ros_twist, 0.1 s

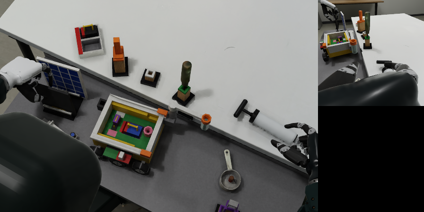R 543 -272 156, 22 93 -28, 97 -23 0, 46, tips -24 92 169, -29 160 192, -35 84 132, -58 91 125, -76 101 110. L 393 338 74, 18 -55 -82, 97 22 7, 32, tips 35 79 176, 43 149 193, 45 88 133, 67 94 123, 84 103 107. Camera 14 -225 1214, 38 21 -90, 49 -87 0

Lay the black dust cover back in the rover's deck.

right_twist: {linear: {x: 0.000, y: 0.000, z: 0.000}, angular: {x: 0.00, y: 0.00, z: 0.00}}
right_gripper: {position: 0.052}
right_thumb: {thumb_x: 0.000, thumb_y: 0.000, thumb_z: 0.000}
right_index: {index_x: 0.000, index_y: 0.000, index_z: 0.000}
right_middle: {middle_x: 0.000, middle_y: 0.000, middle_z: 0.000}
right_ring: {ring_x: 0.000, ring_y: 0.000, ring_z: 0.000}
right_little: {little_x: 0.000, little_y: 0.000, little_z: 0.000}
left_twist: {linear: {x: 0.000, y: -0.012, z: -0.022}, angular: {x: 0.00, y: 0.00, z: 0.00}}
left_gripper: {position: 0.029}
left_thumb: {thumb_x: 0.000, thumb_y: 0.000, thumb_z: 0.000}
left_index: {index_x: 0.000, index_y: 0.000, index_z: 0.000}
left_middle: {middle_x: 0.000, middle_y: 0.000, middle_z: 0.000}
left_ring: {ring_x: 0.000, ring_y: 0.000, ring_z: 0.000}
left_little: {little_x: 0.000, little_y: 0.000, little_z: 0.000}
